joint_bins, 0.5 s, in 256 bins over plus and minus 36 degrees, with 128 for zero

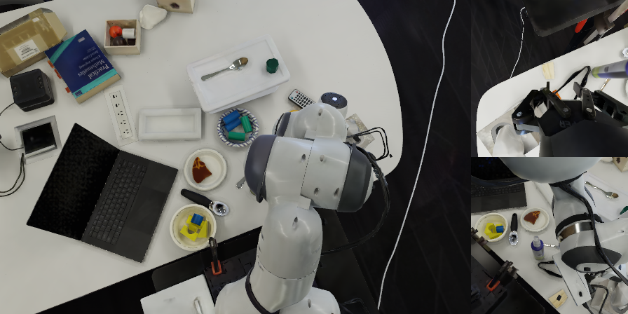R joints -25 34 -15 -130 6 146 -21, 316 -296 128, -30 12 -95, 40 92 -1, 62. Camera 97 49 1443, 26 -9 -96, -35 -94 -1

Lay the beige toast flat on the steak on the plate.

122 148 130 128 126 147 115 181
